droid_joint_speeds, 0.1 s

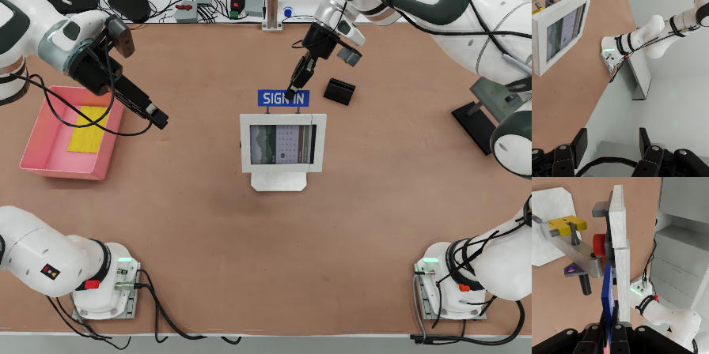R joints 36 20 -4 -90 48 91 126, 391 -29 352, -59 48 -65, -74 1 67, 6. L joints -33 -35 15 -138 -52 87 24, 229 236 490, -47 -76 -45, -35 -31 88, 59. Camera -96 30 1036, 36 0 -93, 0 -100 0

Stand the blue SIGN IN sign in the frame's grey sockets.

[0.00, 0.00, 0.00, -0.01, 0.00, 0.00, -0.01, 1.00, 0.00, 0.00, 0.00, 0.00, 0.00, 0.00, 0.00, 0.35]
